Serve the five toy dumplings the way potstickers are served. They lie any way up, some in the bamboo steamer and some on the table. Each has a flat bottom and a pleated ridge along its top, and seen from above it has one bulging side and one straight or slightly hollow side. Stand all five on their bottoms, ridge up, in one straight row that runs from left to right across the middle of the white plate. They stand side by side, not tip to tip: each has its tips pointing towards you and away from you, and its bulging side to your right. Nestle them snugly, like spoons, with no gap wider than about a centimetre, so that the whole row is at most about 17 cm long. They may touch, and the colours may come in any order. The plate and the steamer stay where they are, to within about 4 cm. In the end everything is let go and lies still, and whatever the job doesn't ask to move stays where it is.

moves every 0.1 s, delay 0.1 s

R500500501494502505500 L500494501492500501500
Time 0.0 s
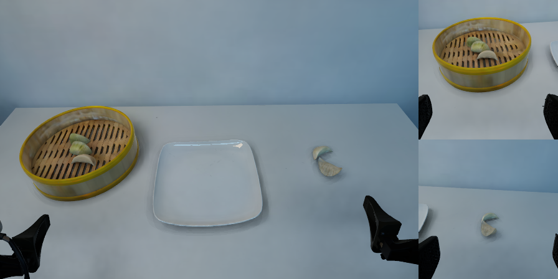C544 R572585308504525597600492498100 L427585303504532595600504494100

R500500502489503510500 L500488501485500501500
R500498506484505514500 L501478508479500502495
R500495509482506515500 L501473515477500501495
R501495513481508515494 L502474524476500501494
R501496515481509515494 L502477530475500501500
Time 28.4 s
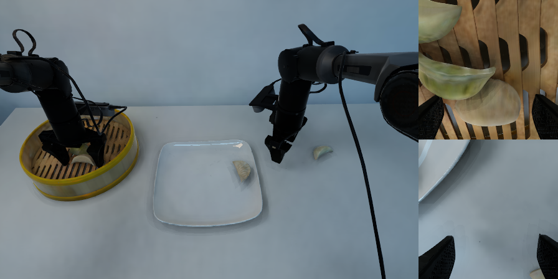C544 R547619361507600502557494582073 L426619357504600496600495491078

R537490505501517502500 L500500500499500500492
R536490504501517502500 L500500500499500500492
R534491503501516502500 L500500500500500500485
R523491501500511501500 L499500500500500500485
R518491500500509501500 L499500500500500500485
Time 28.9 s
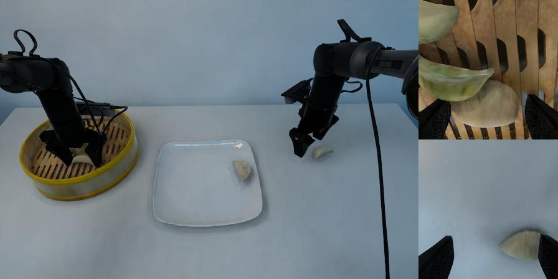C544 R562619364506600502575495566075 L426619357504600496599495491062

R515490499500507501500 L499500500500500500485
R514490499500507501500 L499500500500500500485
R514490499500507501500 L500500500500500500492
R511491499500506501500 L500500500500500500492
R509491498500505501500 L500500500500500500492
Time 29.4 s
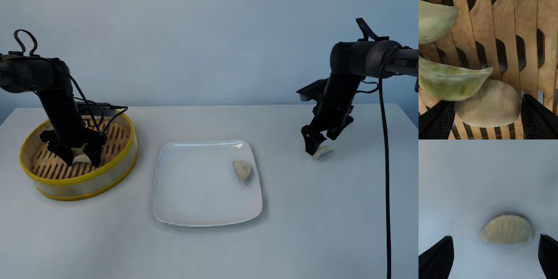C544 R569619364505600501581495558075 L426619357504600496599495491058

R507491498500504501500
R507491498500503500500
R507491498500503500500
R506490498500503500500
R503491498
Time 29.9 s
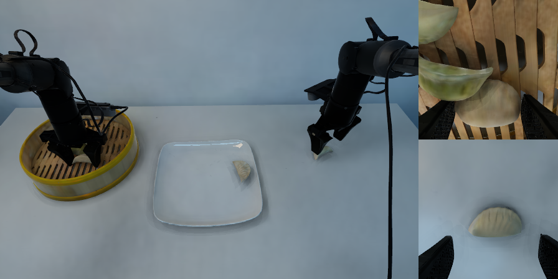C544 R572619364505600501584495554075 L426619357504600496599495491058

R501491498
R499491498
R499491498
R499491498
R499492498
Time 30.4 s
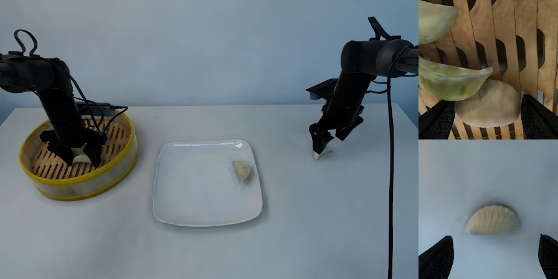C544 R573618365505600502585495553075 L426619357504600496599495491058

R499494498
R499497498
R499498499
hold
hold
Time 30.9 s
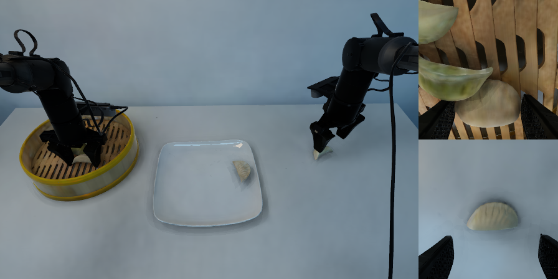C544 R573617364505600501585495553075 L426619357504600496599495491058

hold
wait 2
L499494499500500500506
L498487497
L506471504507500498500
L513456510514500496500
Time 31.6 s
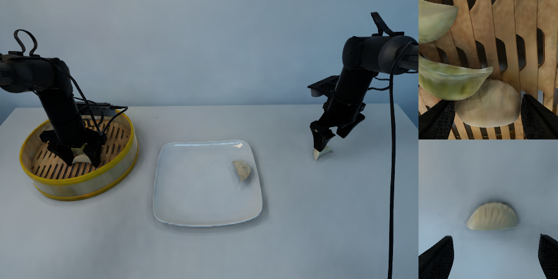C544 R573616364505600502585495553075 L426618357504600496599495491058

L525456513519501493500
L535465513521502490500
L532479510516502492500
L535482509517502491500
L538482508518501490500
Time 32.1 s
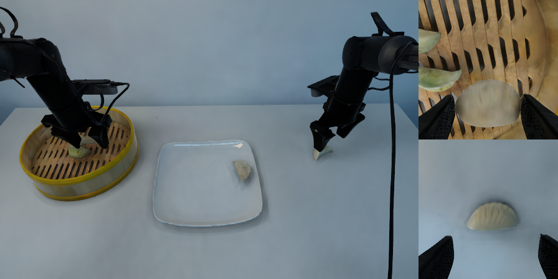C544 R573616364505600502585495553075 L435605361512598517599489489058

L532483507516501492500
L535482508517501491500
L538480507519500490500
L531482506516500492500
L534481506517499491500
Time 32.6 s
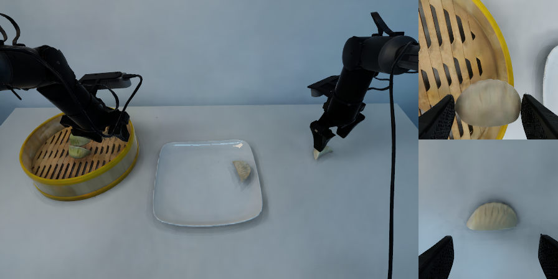C544 R573616364505600502585495553075 L448601363523591536597481486058

L538481506519499490500
L532483505516499492500
L534483504518497492500
L537483503519496492500
L530485502517496493500
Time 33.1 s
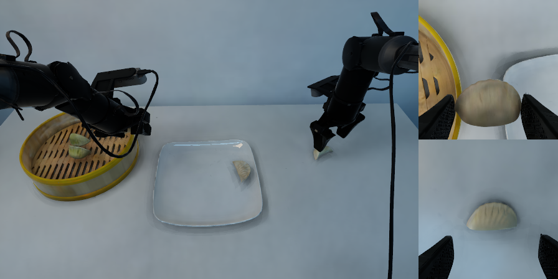C544 R573616364505600502585495553075 L462597364531579553595474483058

L532487500518495494500
L535488497519493494500
L527488498516494495500
L527491495516493497500
L527493492517491498500
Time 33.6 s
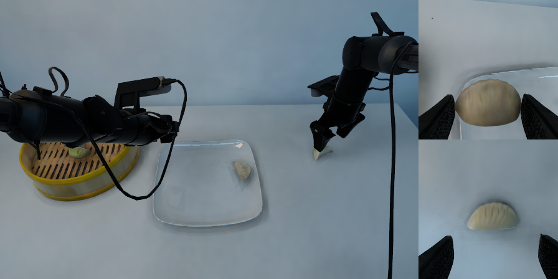C544 R573616364505600502585495553075 L476596362532564570594472483058

L527500488519489502500
L525508486519488506500
L520515484518487510500
L517518482517487512500
L514521480515490513500
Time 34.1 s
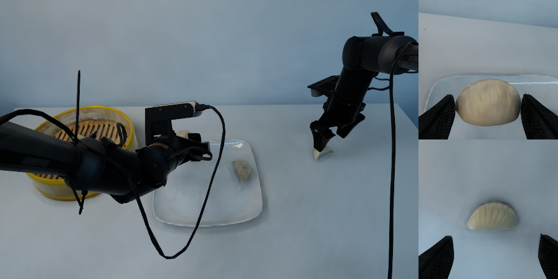C544 R573616364505600502585495553075 L487599356518547586598481490058

L513521481514492511500
L509511489510495507500
L506511494507497503500
L504512498504499501500
L503513499
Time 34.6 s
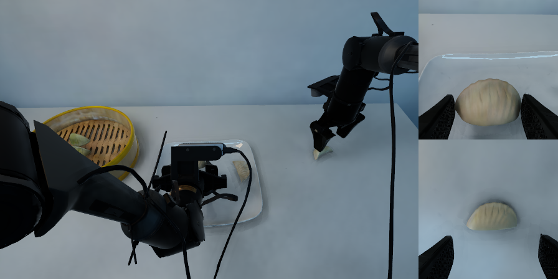C544 R573616364505600502585495553075 L492609349506538592600497495058

L506511499
L506504500
L505502501
L503501502502501499500
L503502502
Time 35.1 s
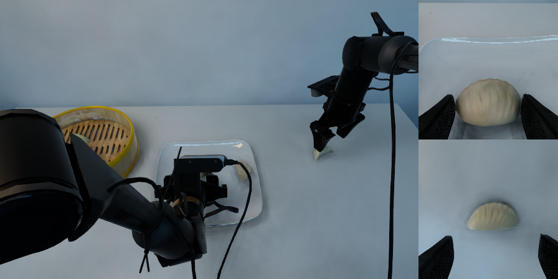C544 R573616364505600502585495553075 L492615348505539592600498495058

L502502502
L501503502
L501502502502500500500
L501500502
L501497502
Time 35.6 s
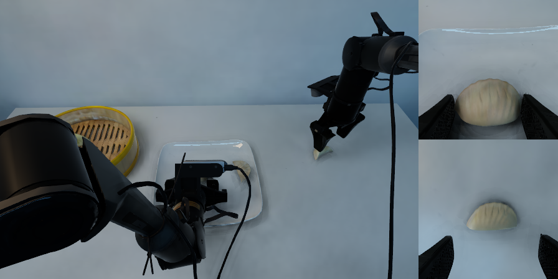C544 R573616364505600502585495553075 L492619348506539592600498494058

L502495503
L502494503
L502494503
L502494503
L502495502502500499514
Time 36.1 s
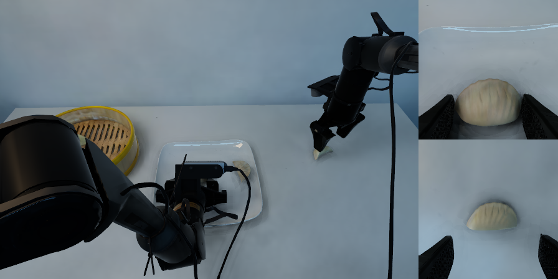C544 R573616364505600502585495553075 L492619348506539592600498494058

L502496501501500500513
L501498500501500500507
hold
hold
hold
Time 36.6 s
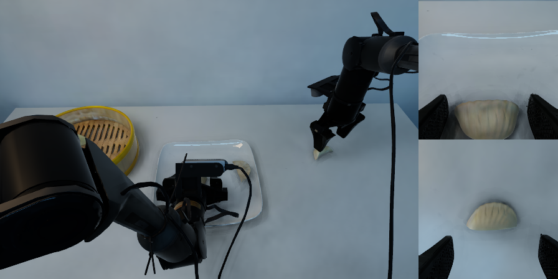C544 R573616364505600502585495553075 L492618348506537593600498495070

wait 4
L496497495499498500500
L493493490499497501500
L502488479496500498500
L510484471493504494500
L514486473493505493500
L520490483490507489500
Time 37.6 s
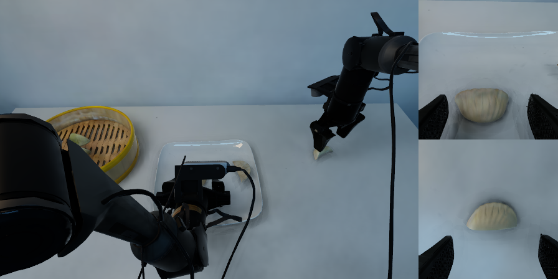C544 R573616364505600502585495553075 L494613342508539592600495493070

L523492492487508486500
L527492496484510483500
L530490499483511482500
L532487500483511483500
L533486499482512484500
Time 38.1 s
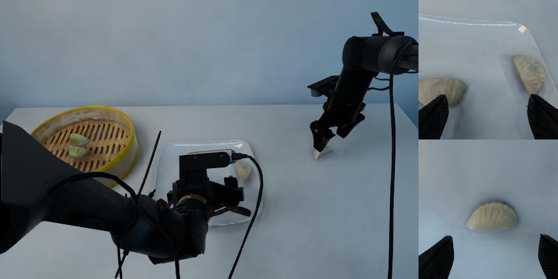C544 R573616364505600502585495553075 L504610339527551581595473485070

L530486498481513486500
L527487496480513488500
L521489496478513492500
L517491495478513495500
L509494496477513499500
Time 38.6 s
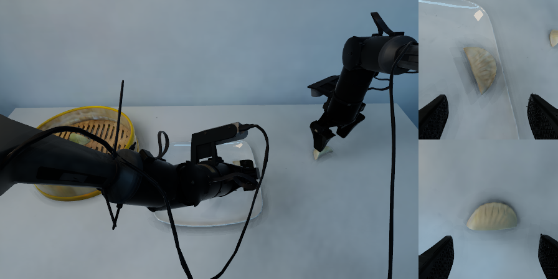C544 R573616364505600502585495553075 L516607340549564560586452481070

L502496496477512503500
L491498499477510508505
L483502501478508512505
L473507504479505516500
L468510505480503519500
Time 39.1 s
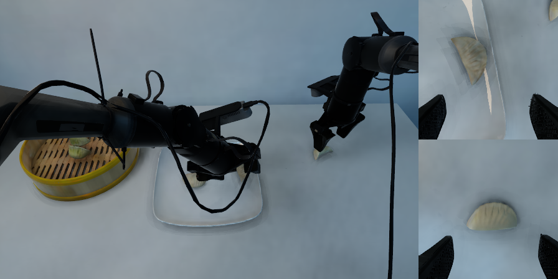C544 R573616364505600502585495553075 L516605341552579532586451483074

L464511506481501521500
L461512507483499522500
L470509503488499516500
L472508503490497514500
L474506503491497513500
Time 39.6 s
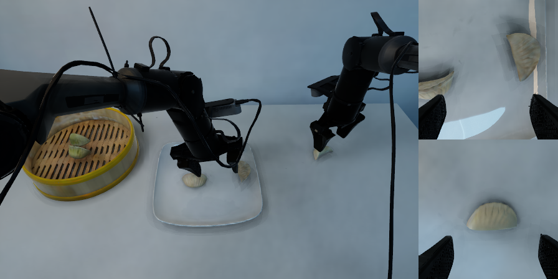C544 R573616364505600502585495553075 L505609344531594513595470489074

L474506504491497513500
L477505503493497511500
L480504503494497509500
L483502503495497508500
L484501503496497507500
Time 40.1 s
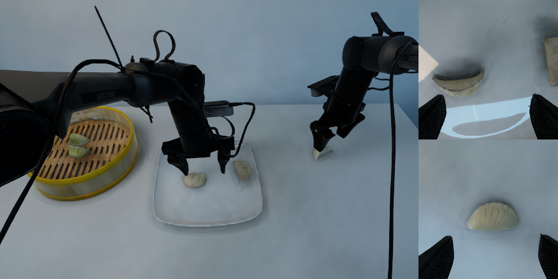C544 R573616364505600502585495553075 L499611346519598507598482494074

L484501503496497507500
L485501503496497507500
L488501501497498505500
L489501501497498504500
L489501503497498504500
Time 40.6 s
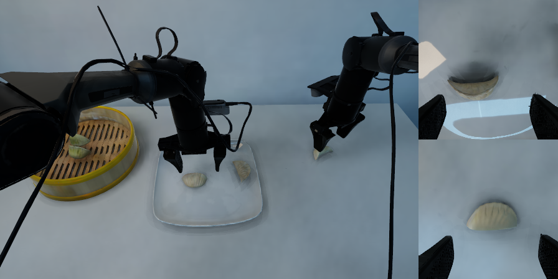C544 R573616364505600502585495553075 L495612348513599505599487496074

L490500502497498503500
L491500501498498503500
L493500499498498502500
L494500499498498502500
L494500498498498502500
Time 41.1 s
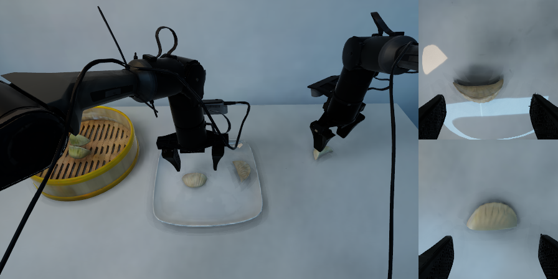C544 R573616364505600502585495553075 L494612349511599504599489497074

L494500498498499502500
L495500499
L496500499
hold
hold
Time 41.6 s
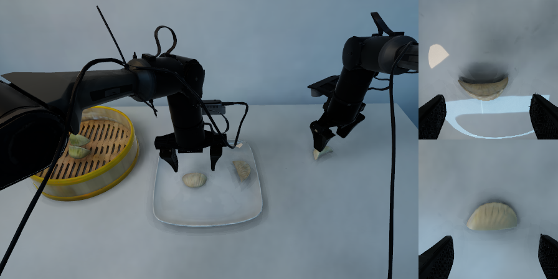C544 R573616364505600502585495553075 L493612348510600503600490498074

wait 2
R490499497500493503500 L489491505503497499500
R480498495499487506500 L478482510506493498500
R480498494499487506500 L479481511506493497500
R478497493499486507500 L476476511508493496500
R478497492499486507500 L473475509509493496500
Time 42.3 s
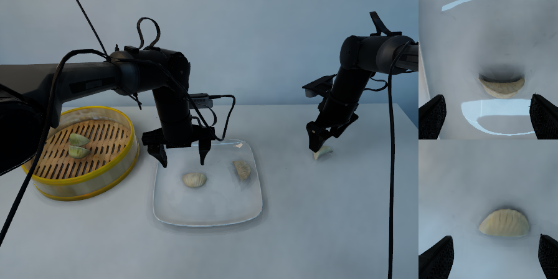C544 R569616364500600502579499561075 L486608350510599506599490504074

R477496491499484507500 L468473507509492497500
R483497493500488505500 L477480507507494497500
R483497492500488505500 L476481505507493498500
R481496492500488505500 L473480503508492497500
R478495492500486506500 L467476502509491497500
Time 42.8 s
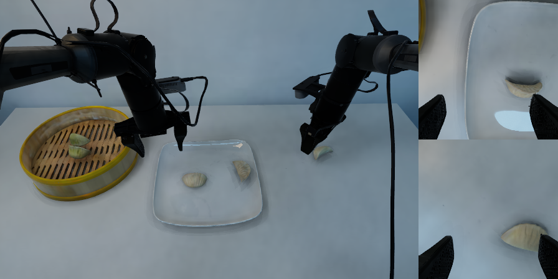C544 R562615362492600501568505573075 L474600351511598514598487513074

R483496493500489505500 L476481503508494498500
R483497492500488506500 L475482501508494498500
R481497491501487506500 L471482498509493498500
R478496490501485507500 L466479496510491497500
R483497492501489505500 L475483499508493498500
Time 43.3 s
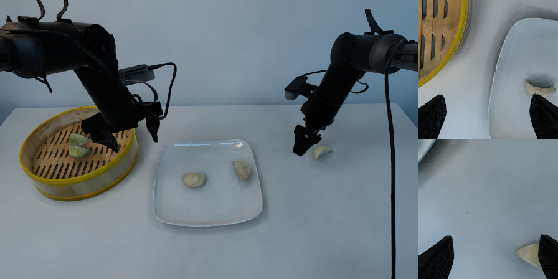C544 R555614360484599500555509583075 L461592350511597524596484522074

R483497494501489505500 L475484497508493498500
R482497493502488506500 L472484494509492499500
R478497492502486507500 L466482490510491498500
R483498493502489506500 L475486495509493499500
R483498494502489506500 L475487493509493499500
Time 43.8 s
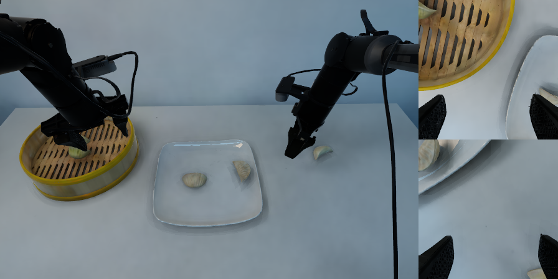C544 R548613358477597499540511591075 L448586346508594533593480532074

R482498493503488506500 L472488489510492499500
R479498492504486507500 L466486485511490499500
R483499494503490506500 L475489491509493499500
R483499495503490506500 L476490489509493500500
R482499495504489506500 L474491485510492500500
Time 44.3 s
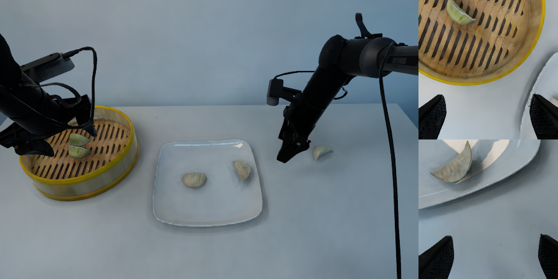C544 R541612355470595496525512596075 L436582340504590543588477541074

R479500494505486507500 L469491479511490500500
R484500495504490506500 L477492487509492500500
R482500495505488507500 L479495485509493500500
R480501494506487508500 L479496483509493501500
R480501494506487508500 L480497483508493501500
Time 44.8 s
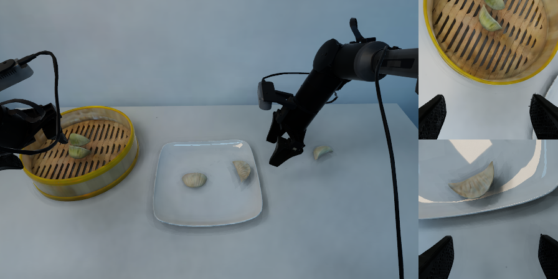C544 R535612353462592495509509599075 L426580332498586551583473549074

R478501493507487508500 L485498488507495501500
R479501494507488508500 L490498492506496500500
R481501494506489507500 L493498495505497500500
R486500496505492505500 L496497498504498500500
R488500496504493504500 L498497501504499500500
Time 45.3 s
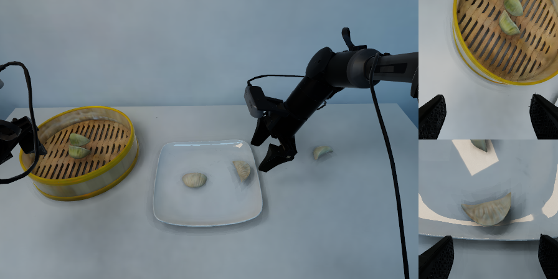C544 R527613351454588494492502600075 L420580326494584555580471553074

R489501496504494504500 L499497502504500500500
R490501495503494504500 L500497503503500500500
R490501495503495504500 L500497503503501500500
R492501496503496503500 L501497503503501500500
R493501496502497502500 L501497503
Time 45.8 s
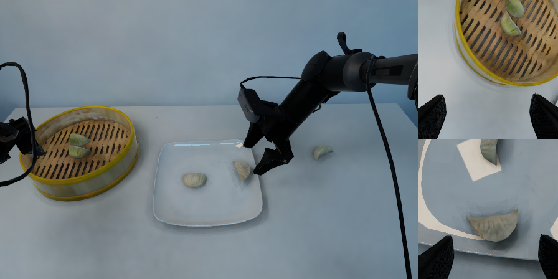C544 R524614349450586493484498599075 L420580325493583556579471554074

R493501496502497502500 L501498502
R495500497502498502500
R497500498
hold
hold
